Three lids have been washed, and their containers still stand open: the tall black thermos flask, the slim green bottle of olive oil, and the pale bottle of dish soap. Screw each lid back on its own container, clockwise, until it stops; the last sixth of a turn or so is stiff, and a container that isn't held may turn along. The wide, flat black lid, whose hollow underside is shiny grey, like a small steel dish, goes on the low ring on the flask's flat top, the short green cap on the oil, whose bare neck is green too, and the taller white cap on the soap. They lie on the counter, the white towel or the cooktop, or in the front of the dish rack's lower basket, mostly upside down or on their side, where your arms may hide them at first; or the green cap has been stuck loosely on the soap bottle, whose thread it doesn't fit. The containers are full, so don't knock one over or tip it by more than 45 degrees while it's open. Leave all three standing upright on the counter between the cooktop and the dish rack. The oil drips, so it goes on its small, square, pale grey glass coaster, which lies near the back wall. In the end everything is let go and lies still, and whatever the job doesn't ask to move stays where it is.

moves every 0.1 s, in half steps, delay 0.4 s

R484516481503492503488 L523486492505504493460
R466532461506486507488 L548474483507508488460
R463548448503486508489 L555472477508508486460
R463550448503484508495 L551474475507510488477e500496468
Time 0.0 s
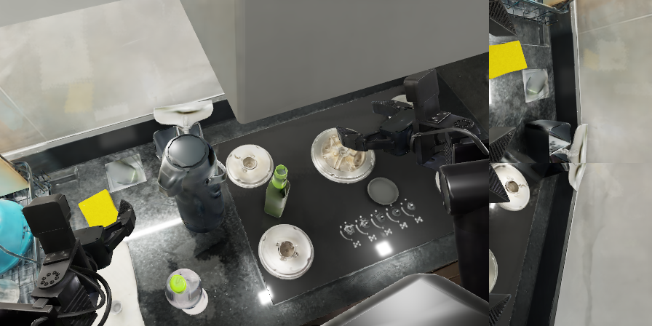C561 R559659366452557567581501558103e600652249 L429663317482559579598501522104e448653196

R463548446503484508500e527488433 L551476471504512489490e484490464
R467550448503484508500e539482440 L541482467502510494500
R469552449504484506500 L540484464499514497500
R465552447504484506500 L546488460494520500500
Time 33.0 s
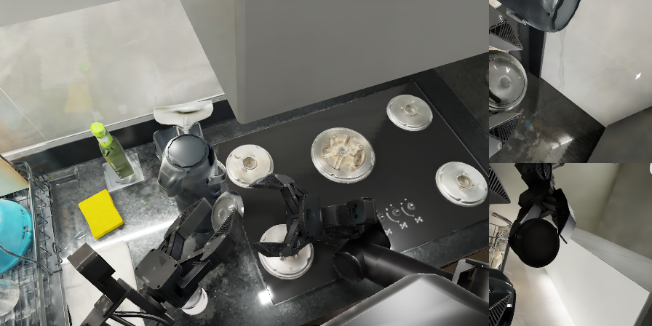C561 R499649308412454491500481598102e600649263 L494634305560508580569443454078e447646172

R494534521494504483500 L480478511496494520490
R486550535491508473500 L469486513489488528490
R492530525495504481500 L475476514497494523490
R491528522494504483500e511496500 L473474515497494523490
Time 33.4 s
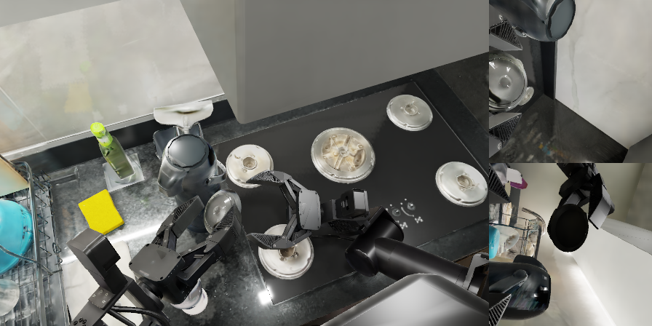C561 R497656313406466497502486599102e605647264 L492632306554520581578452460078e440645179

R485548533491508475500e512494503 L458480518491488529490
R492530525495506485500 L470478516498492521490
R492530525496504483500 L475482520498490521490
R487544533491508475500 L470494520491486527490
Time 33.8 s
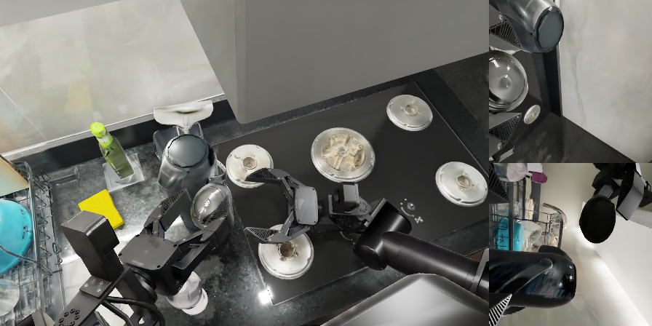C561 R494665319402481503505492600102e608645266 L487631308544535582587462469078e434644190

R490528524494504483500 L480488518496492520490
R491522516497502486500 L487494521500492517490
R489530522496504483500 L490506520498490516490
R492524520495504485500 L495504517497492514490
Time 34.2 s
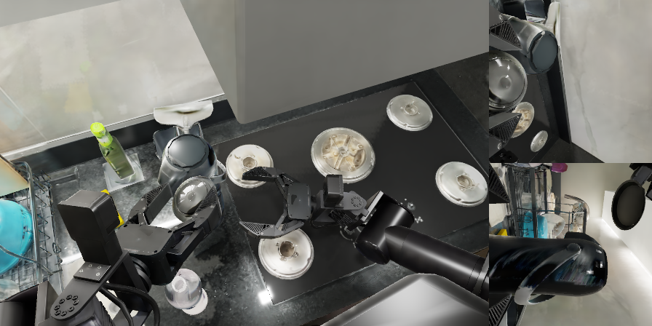C561 R492675326401498510510497599102e610644267 L480629311530547583595476480078e426641201

R491518516496504488500 L495502513497494512490
R494510510499502493500 L498500510499496508490
R497500503 L498502510499494508490
L497506512499494508490
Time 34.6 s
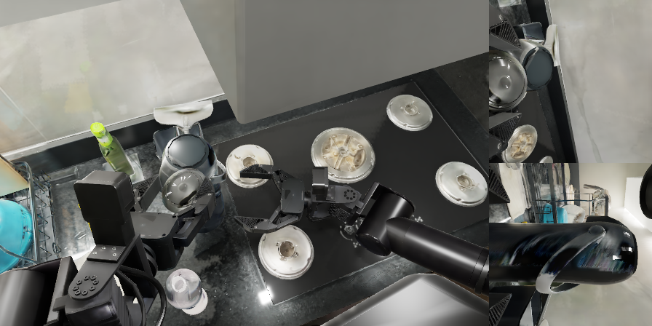C561 R491681330401509513513500599102e611643269 L477630314518551584598486487078e422637210

L501506513497494507490
L497506514496494509490
L499504513498494510490e488482523
L497504512498494510490e485480520
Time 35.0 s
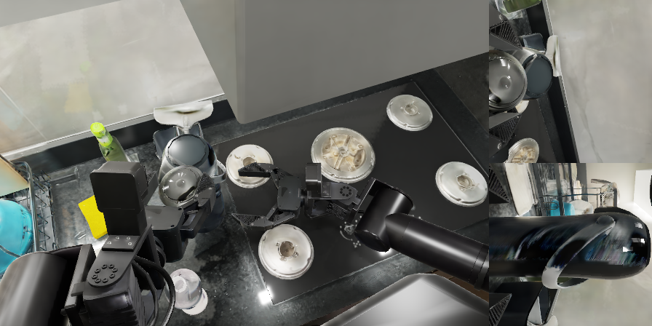C561 R490682331402512514514500599102e611642270 L476631317511553584599493491078e422636215

L497504507500496506490
L500500504
Le493492501
Le491492501
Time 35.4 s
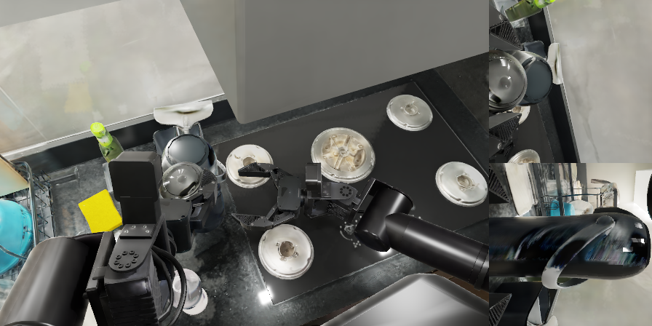C561 R490682331402512514514500599102e611642270 L475632319503556583600499497078e422635220

hold
hold
hold
hold
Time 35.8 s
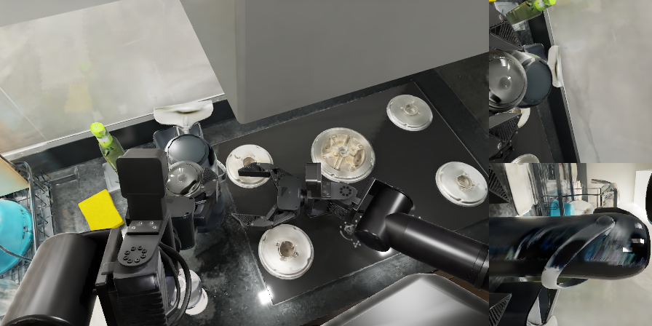C561 R490682331402512513514500599102e611642270 L475633319502556583600499498078e421633221

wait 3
R473498504
R449498508
R457494504
R465496506
R465500507
R466496504
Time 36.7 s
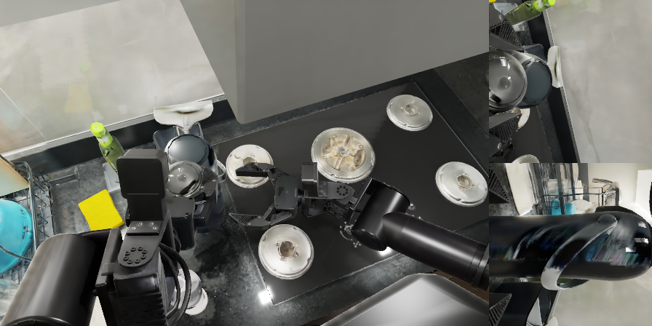C561 R485682331402513513513500599102e609643271 L475632319502556583600500498078e421633221

R474498505
R477500504
R480498503
R484498502
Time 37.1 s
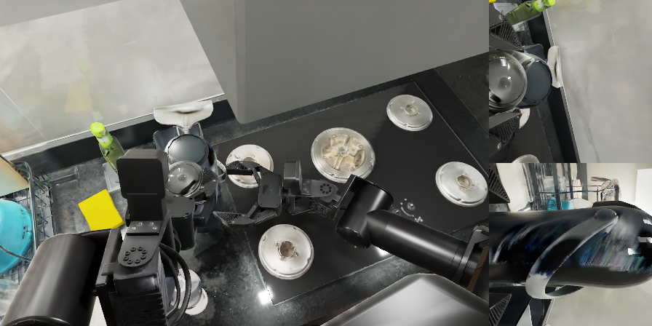C561 R479682332402512513513500599102e603644273 L475632319502556583600500498078e421633221

R486500503
R484500502
R488500502
R490500503
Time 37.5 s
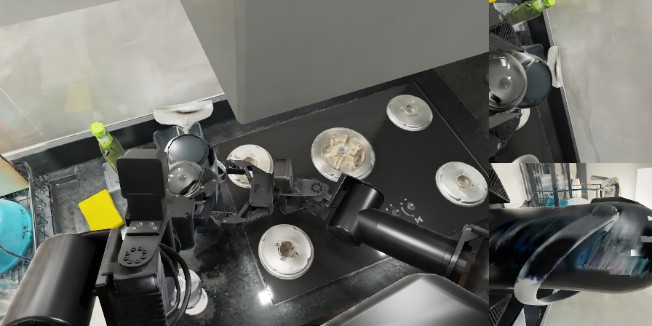C561 R475681333402512513513500599102e600645274 L475632319502556583600500498078e421633221

R490500503
R493500501500500500488
R497500501500500500487
R499500502500500500489
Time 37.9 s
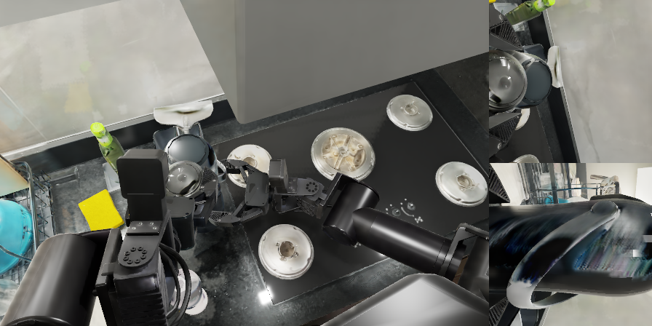C561 R473681333402512513513500599102e598645274 L475632319502556583600500498078e421633221

R499500502500500500489
R499500502499500502489
hold
hold
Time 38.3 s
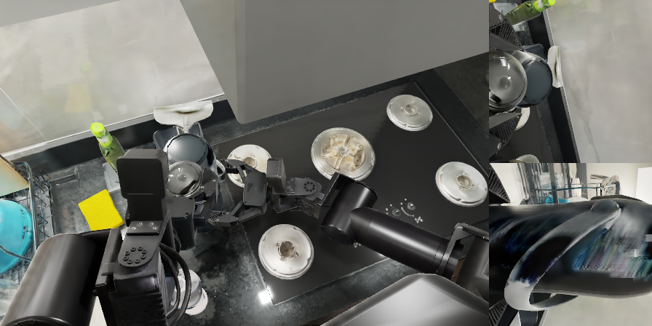C561 R472681333402512513513500599101e597646274 L475632319502556583600500498078e421633221

hold
hold
L501502530501508503490
L500504558501514503490
L495500545500508500490
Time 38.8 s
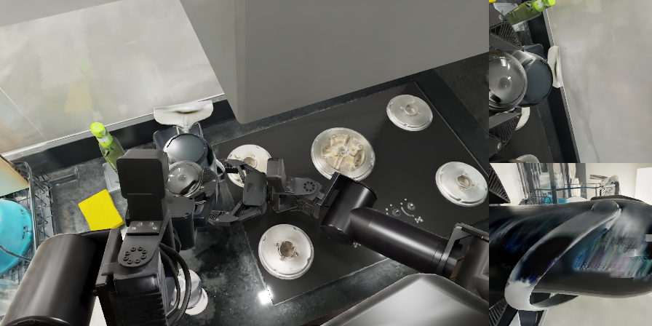C561 R472681333402512513513500599101e597646274 L475632319502556583600500498078e420632222

L498498538502506501490
L501502541501508503490
L501502541499508502490
L501500530
L499504523500504500490
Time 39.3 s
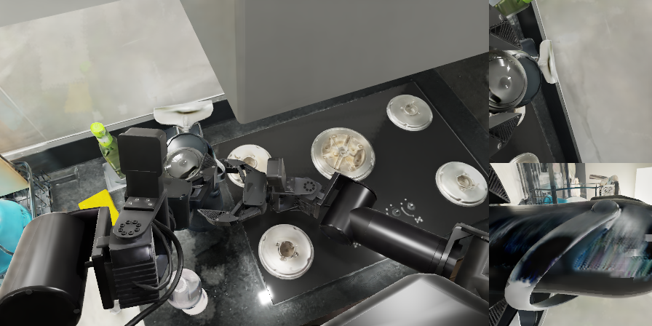C561 R472681333402512513513500599101e597646274 L476633329508555583599501489078e421631226

L501508518500506500490
L499508514
L500512506
L501516503
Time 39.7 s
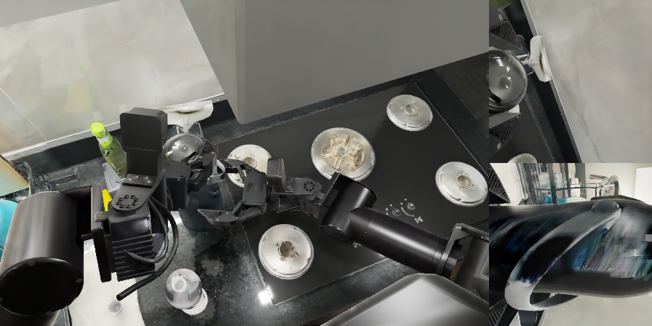C561 R472681333402512513513500599101e597646274 L476634335512555583599502485078e421629229

L503514499
L501514498
L501516498
L501516496
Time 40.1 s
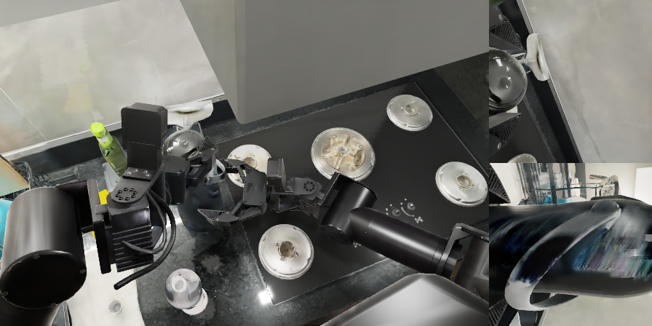C561 R472681333402512513513500599101e597646274 L476635337513555583599502483078e421630229

L501512496
L501506498
L501506498
L501506498
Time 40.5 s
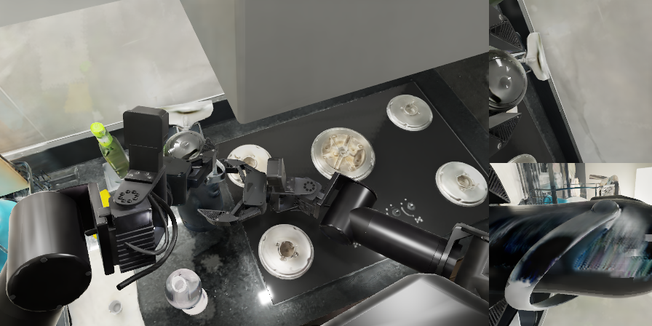C561 R472681333402512513513500599101e597646274 L476637337513554583599502484078e421630228

L501506498
L501504498
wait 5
L501502498
L503502497500516500490
L505502498500532500490
L503502497500538500490
L502504494499536502490
L502504494499536502490
L504502495499536502490
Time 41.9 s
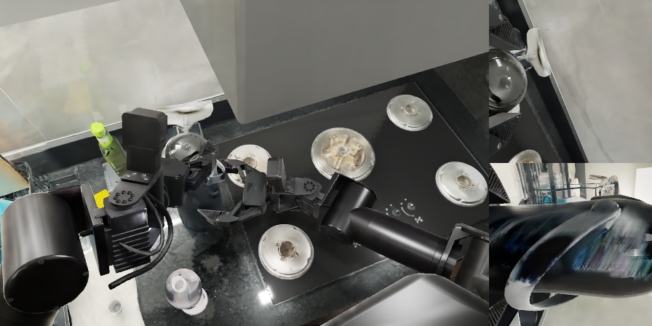C561 R472681333402512513513500599101e597646274 L477637337522554581596502472078e419628227

L502504494499536502490
L502502494499538502490
L502502494497538501490
L502502494497536501490
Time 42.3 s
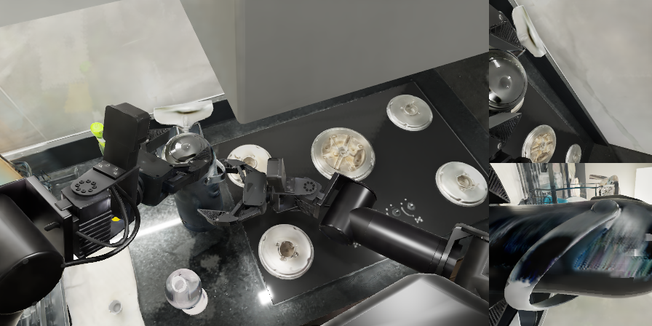C561 R472681333402512513513500599101e597646274 L478637337543554572585502447078e412621224

L502502494500536500490
L504502495500536500490
L503502493499536502490
L505502493499538502490
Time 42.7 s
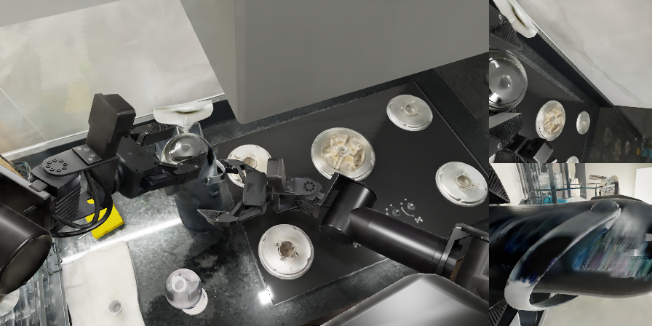C561 R472681333402512513513500599101e597646274 L478637336561555557567502426078e408614225

L504502495500538500490
L504502495500538500490
L505502493499538502490
L505502493499538502490
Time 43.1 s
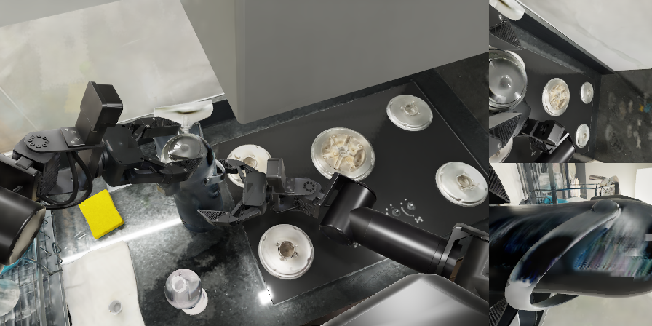C561 R471681333401512513513500599101e597646274 L479638334574555539545502411078e408610229

L505502493499538502490e534500555
L505502493497538501490
L505502493498540499490
L506502491500540500490
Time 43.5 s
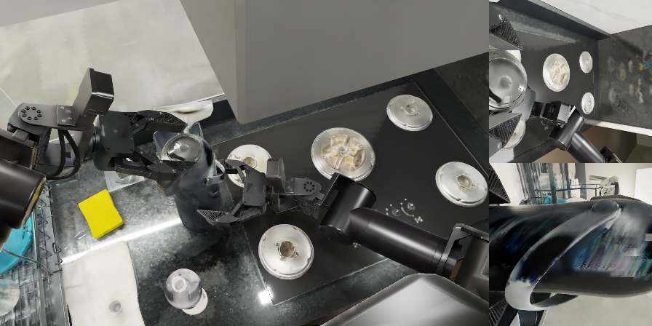C561 R471681333401512513513500599101e597646274 L479638333582554517519503402078e412609238

L507502494499524502490
L507502494499510502490
R498498495 L505502493
R498498495 L505502493
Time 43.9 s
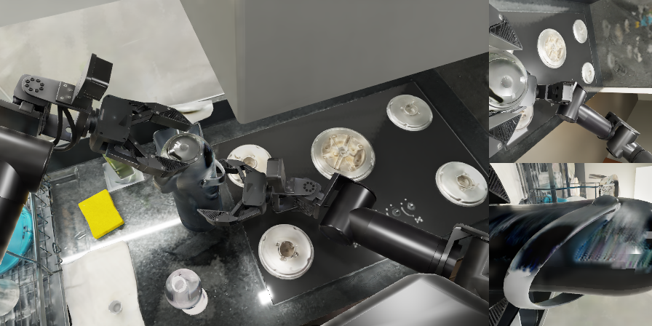C561 R472682334402512514514501599101e597646274 L479638333584554495493502400078e419608248

R500498496 L505502493
R498498495 L505502493
R497498497 L503502493
L502502494
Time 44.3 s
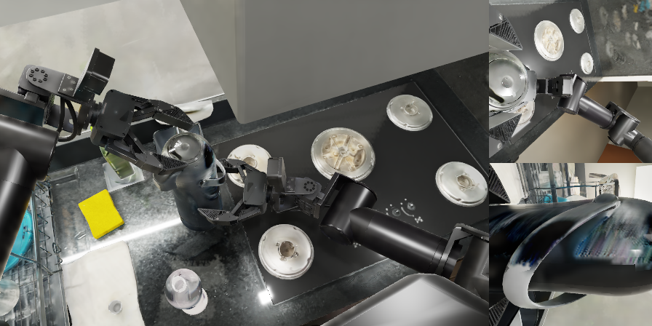C561 R472682334402512514514501599101e597646274 L479638333584554493491502400078e421607251

L504502495
L504502495
L501502496
L501502496
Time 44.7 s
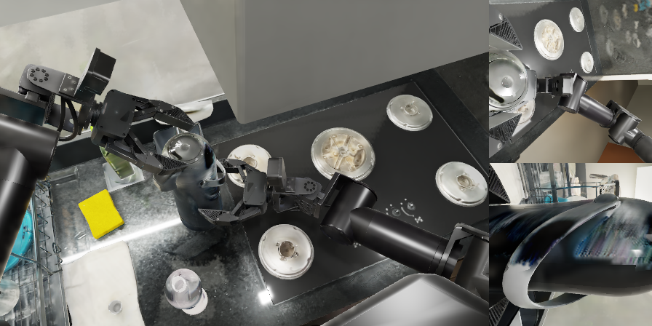C561 R472682333402512513513500599101e597646274 L479637332584554492489502401078e422607251

L501502496
L503502497
L503502497
L503502497
L503502497
R500500500500500500514 L503500497
L503498497
L503500499502500501526
R502500505 L499500504502498501526
R502500505 L496500505500498500523
R503502503 L493496508500498500511
R503502503 L495494507
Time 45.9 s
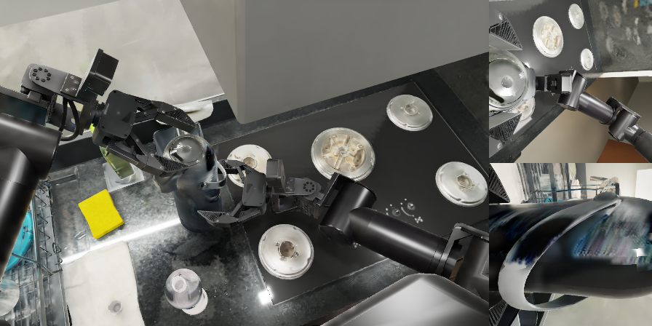C561 R471682333401512512512500599102e597646274 L480637331583555490487502401079e422607252

R503502503 L499494504
L499496502
hold
hold
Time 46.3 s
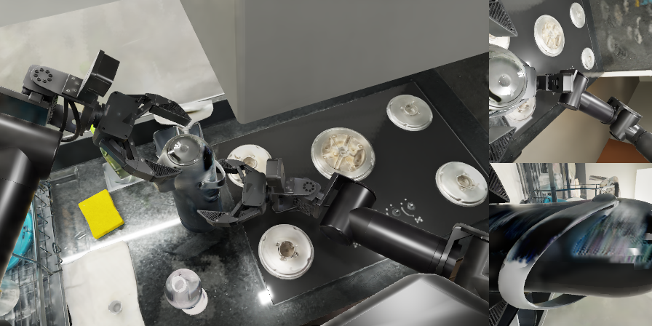C561 R471681333401512513513500599102e597646274 L480638331583555490488501401103e422607252

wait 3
R526498495 L493486501
R551496492 L486474503
R562496490 L481464503
R561494488 L481464503
R552494489 L468470483497494507460
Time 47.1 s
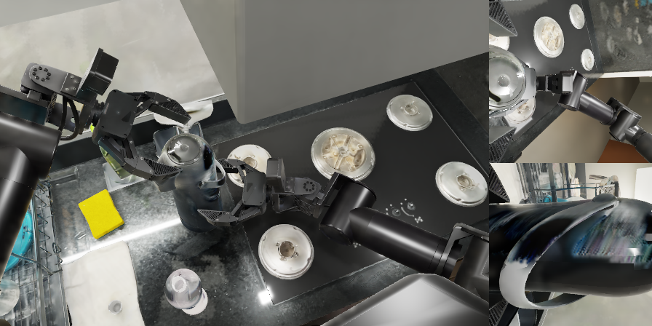C561 R473681333402512513513500599102e599645274 L479637332583555491488501401103e421606252

R543496489 L453476462492490514460e447460455
R539496488 L444478452491488518460e442452446
R523498492 L462488472493492512475
R525498493 L467490470494494510488
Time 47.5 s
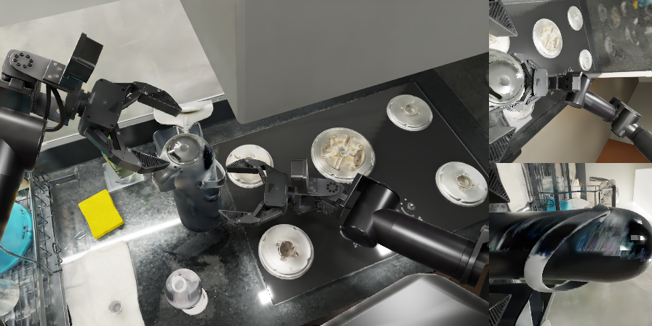C561 R486680332402512514514500599102e608643272 L475630331582556491490499401098e419602250

R534494490 L458494455490492515495
R540496490 L450490454491490518500
R521498491 L454504454493488519500
R504498495e502504490 L456520448492488520500e468468444
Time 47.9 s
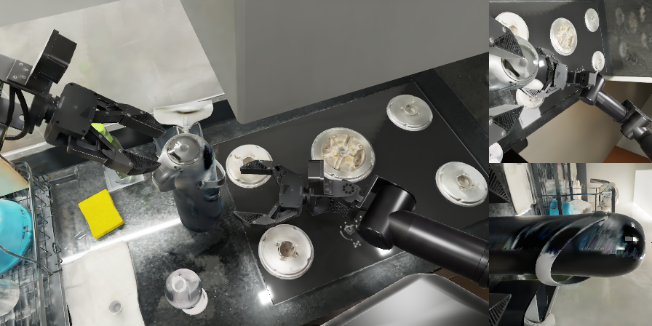C561 R492680331402512513514500599102e614640270 L467627323578563493497492400056e410596242

R498496495 L463524453493492519500e476470454
R497498497 L467532459495492517500
R496500494 L471544458495492517500
R495500496 L474552453493492519500
